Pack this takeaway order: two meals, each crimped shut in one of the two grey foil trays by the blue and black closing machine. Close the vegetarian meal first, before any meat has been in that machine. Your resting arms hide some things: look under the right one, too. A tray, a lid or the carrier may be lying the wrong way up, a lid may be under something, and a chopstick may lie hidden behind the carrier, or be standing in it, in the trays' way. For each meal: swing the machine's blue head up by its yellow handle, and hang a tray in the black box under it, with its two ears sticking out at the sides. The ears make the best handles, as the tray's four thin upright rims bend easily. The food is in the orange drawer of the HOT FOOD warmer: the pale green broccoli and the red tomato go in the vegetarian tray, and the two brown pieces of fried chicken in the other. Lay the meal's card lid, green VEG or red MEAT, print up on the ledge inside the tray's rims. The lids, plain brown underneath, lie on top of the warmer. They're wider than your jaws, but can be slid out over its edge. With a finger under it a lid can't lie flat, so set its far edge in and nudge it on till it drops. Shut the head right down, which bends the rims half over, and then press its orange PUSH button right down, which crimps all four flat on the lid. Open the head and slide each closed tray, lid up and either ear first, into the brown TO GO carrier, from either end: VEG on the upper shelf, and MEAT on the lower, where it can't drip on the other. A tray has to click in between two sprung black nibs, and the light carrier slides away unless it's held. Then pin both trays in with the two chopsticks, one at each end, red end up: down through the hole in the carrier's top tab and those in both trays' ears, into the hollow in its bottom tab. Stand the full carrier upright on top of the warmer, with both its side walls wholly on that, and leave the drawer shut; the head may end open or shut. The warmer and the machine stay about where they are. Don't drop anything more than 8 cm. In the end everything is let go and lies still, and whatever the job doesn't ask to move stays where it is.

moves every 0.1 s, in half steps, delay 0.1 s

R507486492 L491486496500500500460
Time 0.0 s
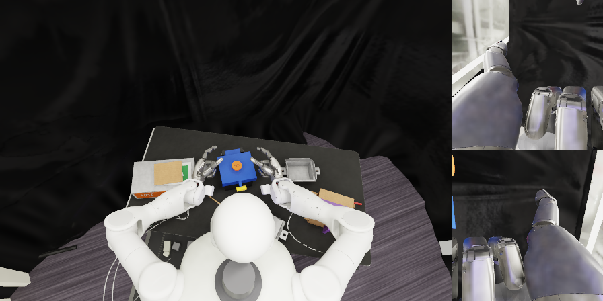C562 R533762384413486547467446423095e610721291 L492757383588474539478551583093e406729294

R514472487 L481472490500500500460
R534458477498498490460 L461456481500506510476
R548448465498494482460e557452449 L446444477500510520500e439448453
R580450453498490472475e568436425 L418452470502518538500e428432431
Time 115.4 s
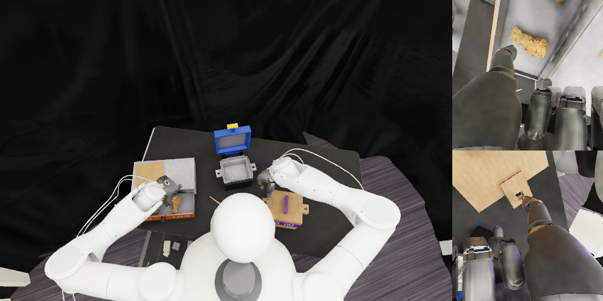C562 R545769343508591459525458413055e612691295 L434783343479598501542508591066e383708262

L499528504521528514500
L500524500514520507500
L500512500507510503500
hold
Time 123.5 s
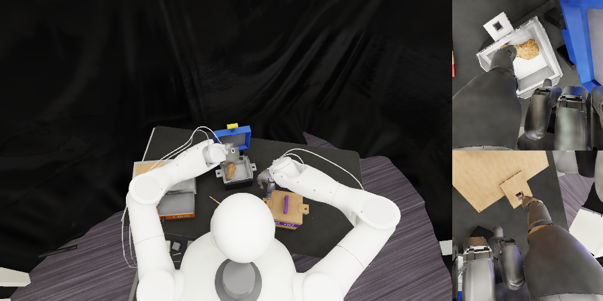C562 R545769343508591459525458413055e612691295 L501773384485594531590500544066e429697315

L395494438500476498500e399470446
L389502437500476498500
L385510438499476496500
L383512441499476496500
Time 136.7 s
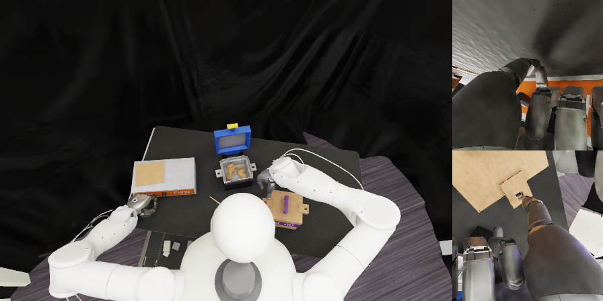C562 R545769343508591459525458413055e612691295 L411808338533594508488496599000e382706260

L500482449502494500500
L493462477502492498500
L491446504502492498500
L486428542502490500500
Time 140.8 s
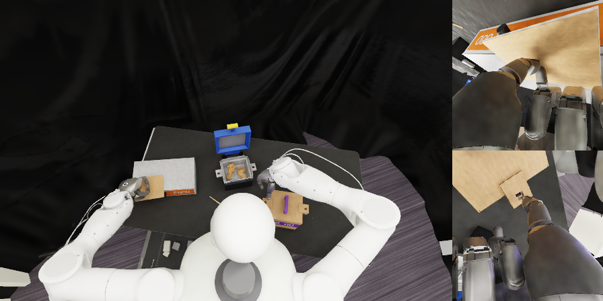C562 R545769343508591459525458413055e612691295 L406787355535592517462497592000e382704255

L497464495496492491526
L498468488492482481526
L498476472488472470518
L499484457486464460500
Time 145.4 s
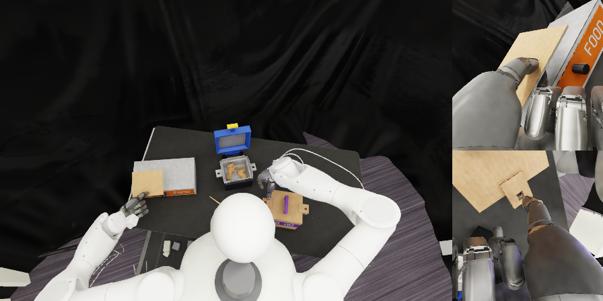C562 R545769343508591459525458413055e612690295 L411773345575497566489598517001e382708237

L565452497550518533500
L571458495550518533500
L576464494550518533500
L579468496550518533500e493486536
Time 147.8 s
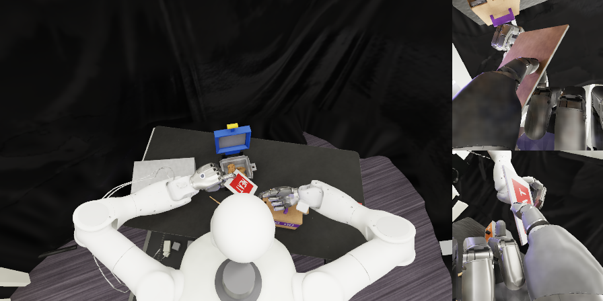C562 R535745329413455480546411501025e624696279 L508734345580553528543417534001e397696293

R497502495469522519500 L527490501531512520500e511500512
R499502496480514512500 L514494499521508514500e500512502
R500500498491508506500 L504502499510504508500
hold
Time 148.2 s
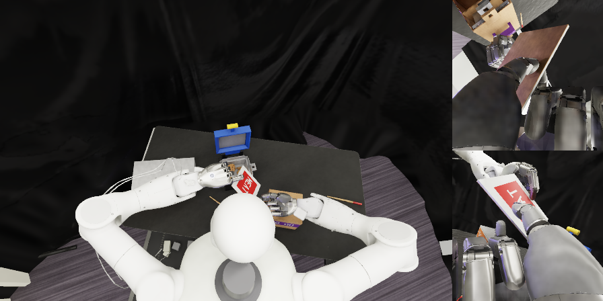C562 R535745329418443503557418511025e625698276 L513732345575557534557419513001e400694296

hold
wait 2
L500500500498498492500
L500500500498496482500
R488492500 L500500500498496480500
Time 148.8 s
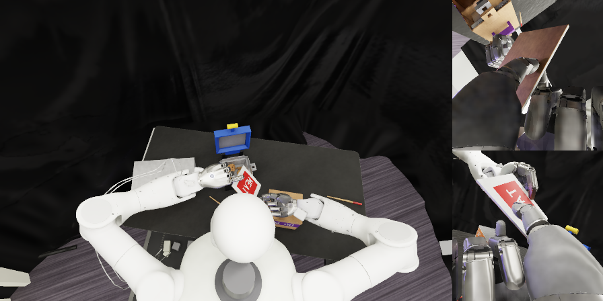C562 R535745328418443504557419511025e625698276 L514732345577554534553416513001e400695296

R478482501 L500500500498498482500
R472476502 L500500500498498490500e494534493
R467476501 Le492530491
R472480502
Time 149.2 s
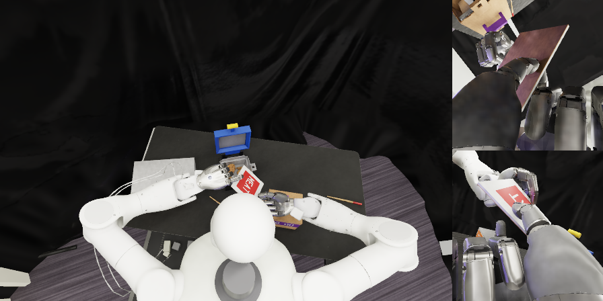C562 R529741328418443504557419511025e625697277 L514732345581547535544412515001e399701295

R476482503
R486490501500498500474
R496496501500498500474
hold
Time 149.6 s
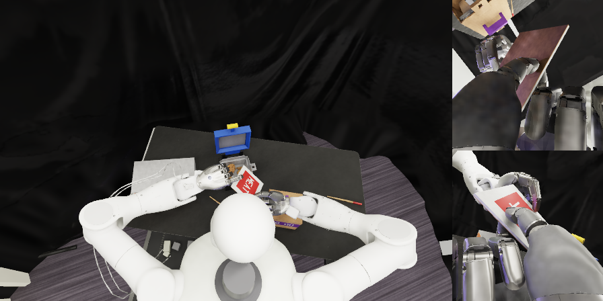C562 R526739329418443504557419511003e624696278 L514732345581547535545412515001e399702295

hold
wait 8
L500500500500500500532
L500500500500500500532
L500500500500500500521
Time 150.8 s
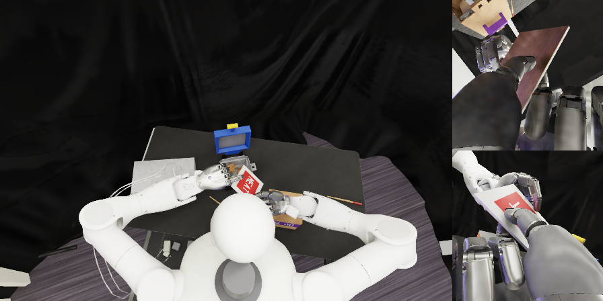C562 R526739329418443503557419511001e624696278 L514732345581547535545412515019e399702295

hold
hold
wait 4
L482490504
L466480505
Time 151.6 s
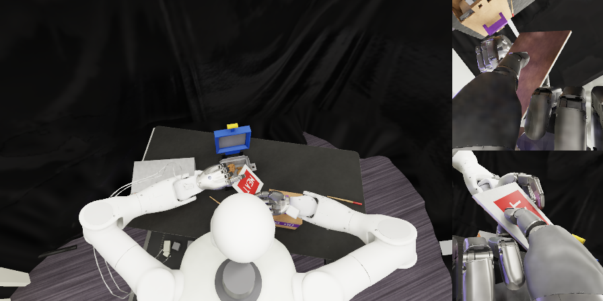C562 R526739329418443503557419511001e624696278 L513732345581547535545412516029e398702294

L450470506
L440466508
R497504505497506495500 L442472518491492506500e470502453
R496508509493512487500 L448478525482484512500e472502455
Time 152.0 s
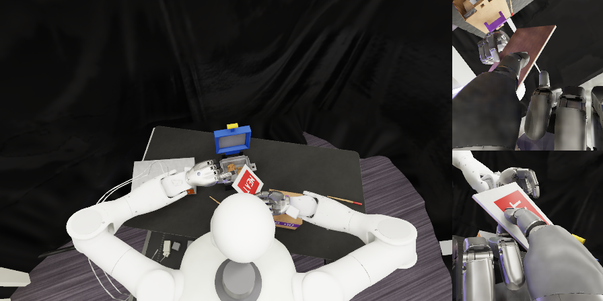C562 R526739329417444504556418511001e624696278 L502726347580548535545413517029e393699288

R488524529489522476500 L469502537473478516500
R477538546487530468500 L490520551467474519500
R471546555484534462500 L508538560462470522500
R468552562481536459500 L520550565456468525500
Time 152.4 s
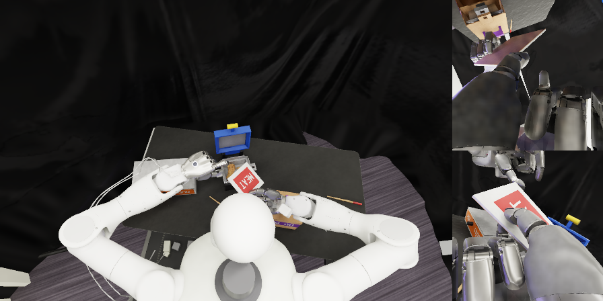C562 R522746336411463525541409510001e623694279 L497728356566566535550426544029e392698286

R466552562481536459500 L524552566454466526500
R466550560481536459500 L526550566456466525500
R466556560481536459500 L526552566457466527500
R464562563483536459500 L528552566457468527500
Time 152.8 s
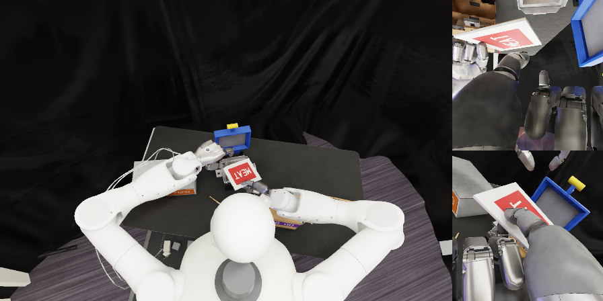C562 R516757351416497553514402516001e615693291 L501740371543587523545457578029e403694298

R469572545484528464500 L527546560458470525500
R476580530488520472500 L526544554462470522500
R487564517492514483500 L517528533473478516500
R493546504496508493500 L513514514482488510500
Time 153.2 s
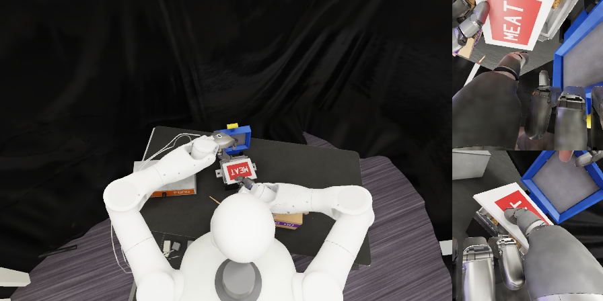C562 R511772360430521568495403525001e601697305 L506749384523597503530490595029e419691311

R498524500 L504504507491494506500
R498506500
hold
hold
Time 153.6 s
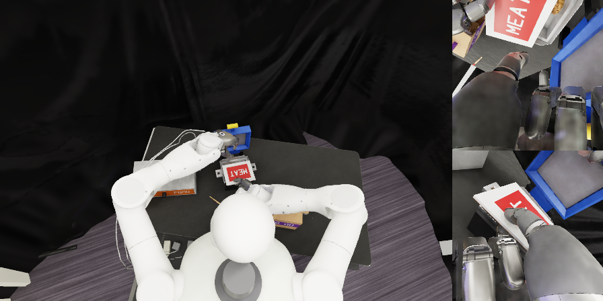C562 R510777360432524570493404526001e597700307 L507750385520598498526497596029e424691313

hold
R500506500494500501500
R498514498490500502500
R498522498492500502500
R498526498
R500528500
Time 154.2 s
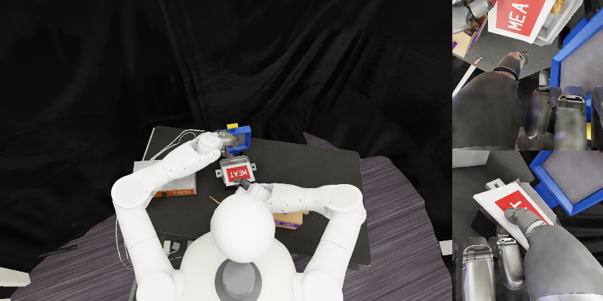C562 R510780360432527569494405531001e597701307 L507750385520598498526497596029e424691313

R500530500
R500518498498500500517
R500504498498500500517
R500500500500500500512
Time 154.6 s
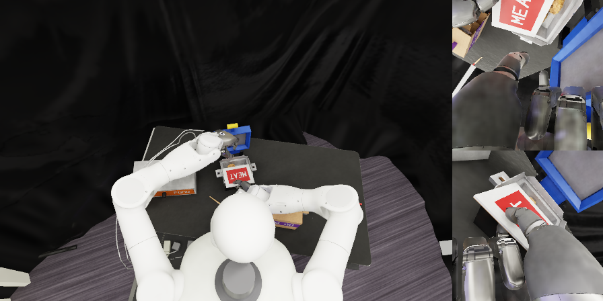C562 R510785360432527568494405532009e595703308 L507750385520598498526497596029e424691313

hold
hold
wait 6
R505502483
R507502464
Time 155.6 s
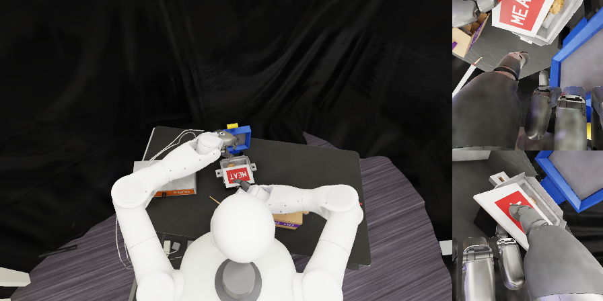C562 R510785359432527568494405531015e596703307 L507750385520598498526497596029e424691313

R508494460500498502500
R510484461503498504500
R515448472510502518500
R517416482515504534500
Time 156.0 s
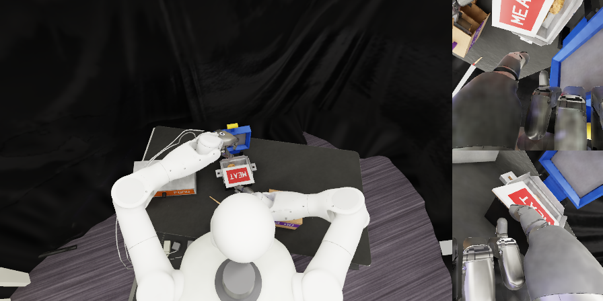C562 R512781351431523568498404529015e601703304 L507750385520598498526497596029e424691313

R526392497518510547500
R532380508520514557500
R547386509523512552540
R556396505526510546540
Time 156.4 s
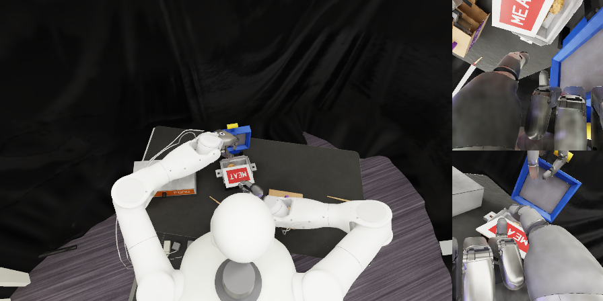C562 R517758351434487574534407514025e615700291 L507750385520598498526497596029e424691313

R563422499527506529522e550502424 L503512483499502496489
R568448492525502513500e542500426 L505524466496504493489
R582470481527500492500 L510546439496506491495
R594484470532498479500 L515562415496508489500
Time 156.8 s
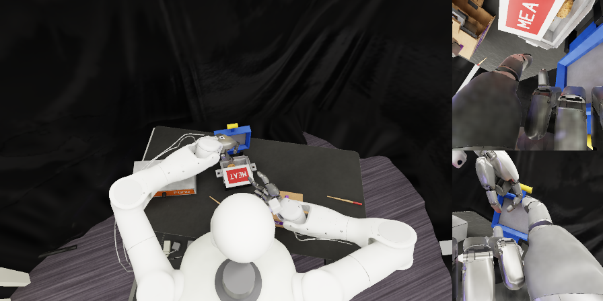C562 R531743350440462570549413494055e626699274 L508754379523597496528497596020e421693312

R605504464535492464500 L514572403495508487500
R610516459535490452500 L516576399495508487500
R604524462534490446500 L519574396492504491500
R595530464533488444500 L523570393492498493500
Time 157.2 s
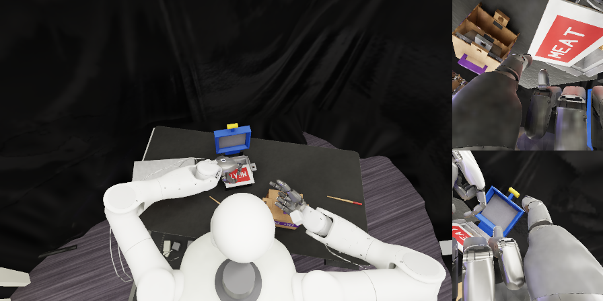C562 R553744342424465555523407472055e632696252 L512769358531594490534498594020e414700308

R587530466532486446500 L519560416493494497500
R581530467530484447500 L516550438492492500500e511514506
R573530470529482445500 L509534476494494499500e514504509
R568530472527482445500 L500522510496496499500
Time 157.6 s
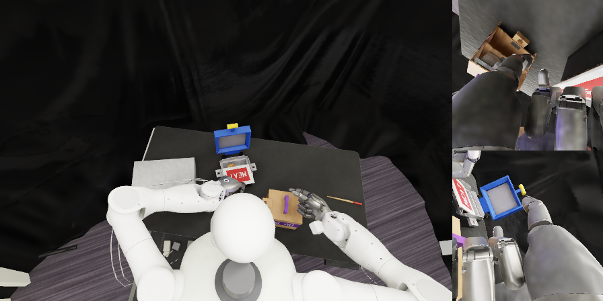C562 R571751334408489539489414450055e632695236 L516781343534593487530503595020e414706308

R562526475528480447500 L496512529
R557524480528478447500 L494506538
R551524481528476447500 L495504536
R549524482528474447500 L496504529
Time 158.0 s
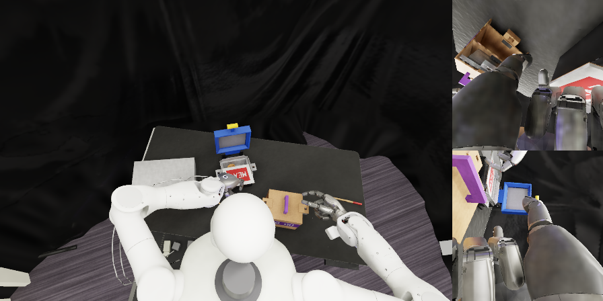C562 R583757329405522524467437430055e631695229 L514784349534593486528504596020e416706309

R544522485528474447500 L496506527
R540522488526472450500 L494506530e512492508
R537524490526470450500 L496506527e512490508
R531526492528470449500 L497504525
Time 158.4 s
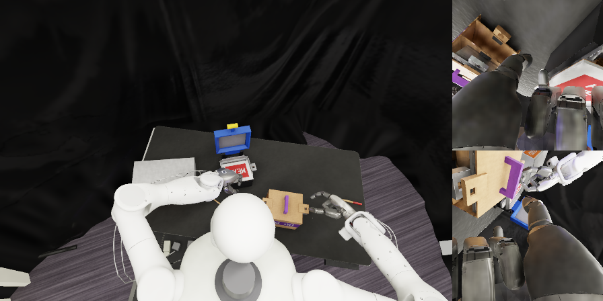C562 R593762326417554513465468412055e630694228 L513785355534593486528504596020e418706311

R519530494527470453500 L496502521
R509532496526472458500 L497502517
R498530498521478471500 L500502508
R488528500513484483500
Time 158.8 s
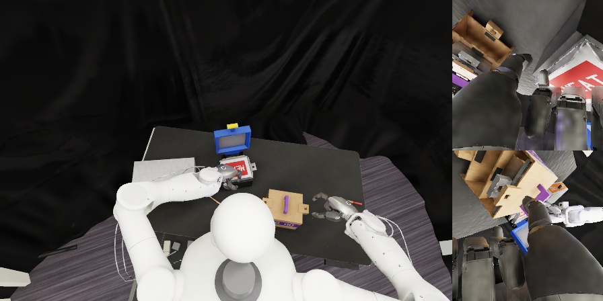C562 R596769324437577510479496402055e630694229 L512785360534593486528504596020e420706311

R492514502506492491500 L502484489500500498515
L503468483500500500515
L500448488504498497508
L498432488505498495500
